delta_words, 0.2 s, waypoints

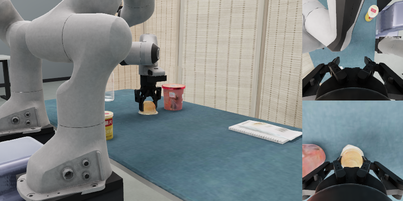R -12 332 1327, 0 100 -1, -81 0 -59, 64. L -190 43 1279, 0 100 1, -81 0 -58, 85. Camera 356, 0 22 98, 100 0 0

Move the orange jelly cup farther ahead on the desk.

R left 1 down 2 away 1 tipaway 0 open 21
